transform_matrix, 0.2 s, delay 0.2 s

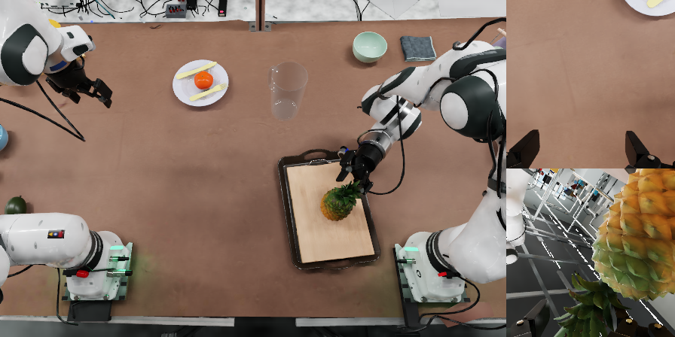R 166 -241 191, -77 60 21, -60 -55 -59, 67. L 379 471 317, 0 0 -100, -16 -99 0, 89. Camera -89 14 1026, 36 2 -93, 0 -100 -2
right matrix: 0.238 -0.595 -0.767 0.166 0.578 -0.548 0.604 -0.241 -0.780 -0.588 0.214 0.191; gripper: 0.067
left matrix: 0.986 -0.164 0.000 0.379 -0.164 -0.986 0.001 0.471 -0.001 -0.001 -1.000 0.317; gripper: 0.089

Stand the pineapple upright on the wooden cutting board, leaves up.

right matrix: 0.247 -0.588 -0.770 0.165 0.564 -0.559 0.608 -0.242 -0.788 -0.585 0.193 0.180; gripper: 0.079
left matrix: 0.986 -0.164 -0.001 0.379 -0.164 -0.986 0.001 0.471 -0.001 -0.001 -1.000 0.317
